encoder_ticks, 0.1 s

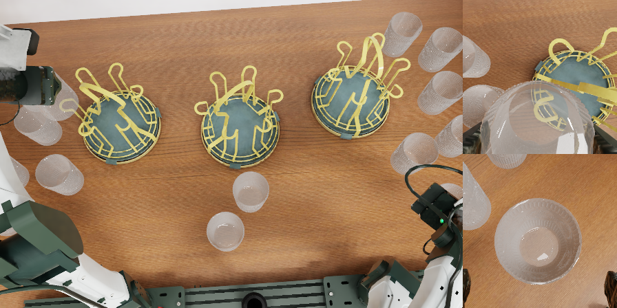R joints -47 40 29 -44 -1 -2, 143 -400 132, 41 -43 -81, -71 -70 1, 93. L joints 24 106 109 -68 16 29, 414 387 256, 49 -8 -87, -14 -99 2, 67. Camera 15 32 903, 34 0 -94, -6 -100 -2
1508,2505,2381,1550,2042,2027,93,2325,3258,3291,1275,2228,2376,67

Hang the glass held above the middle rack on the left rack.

1509,2543,2359,1603,2039,2030,93,2316,3231,3215,1330,2219,2371,26
